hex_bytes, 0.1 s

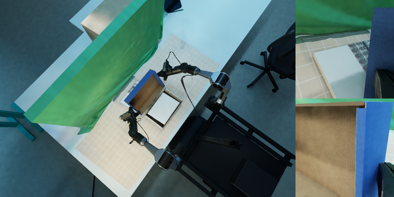R 82 1047 416, -86 50 -5, 15 35 92, 0. L -125 1050 146, -19 50 84, 85 -36 40, 0. Camera 1218, 0 98 21, 100 0 0

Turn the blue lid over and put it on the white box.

800800800800800800FFF800800800800800800FFF
